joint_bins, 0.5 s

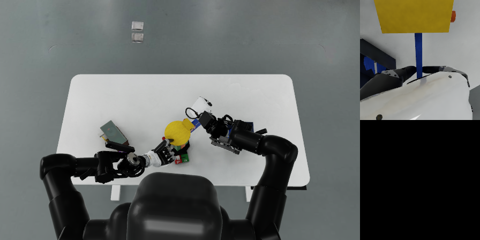R joints 84 -21 -16 79 -100 20 -22, 504 -135 132, 14 -17 -98, 79 62 0, 7, tips -20 121 198, -21 157 219, -32 110 174, -53 115 167, -72 125 156. L joints -65 25 7 -102 -84 24 -23, 377 2 165, 79 -61 0, -1 -2 -100, 6, tips 30 120 189, 33 164 198, 39 126 149, 60 131 142, 82 135 135. Camera 15 -40 1221, 40 1 -92, -2 -100 -2

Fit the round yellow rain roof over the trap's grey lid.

128 128 128 128 128 128 128 0 128 128 128 128 128 128 128 128 128 128 128 128 128 128 128 128 127 128 128 128 129 128 0 128 128 128 128 128 128 128 128 128 128 128 128 128 128 128
